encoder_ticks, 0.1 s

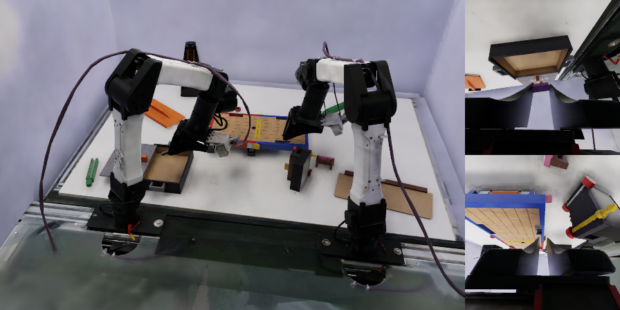R joints 22 109 87 -64 -10 110, 334 -102 94, 0 18 -98, -100 -4 -1, 15. L joints -38 100 74 -82 -10 53, 206 217 104, -14 33 -93, -99 1 15, 34. Camera -714 -79 863, 77 11 -63, 14 -99 0
2304,3291,3040,1323,1936,3300,15,1614,3184,2884,1116,1936,2648,34

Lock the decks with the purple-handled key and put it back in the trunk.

2304,3291,3040,1323,1936,3300,15,1631,3125,2817,1204,1904,2646,18
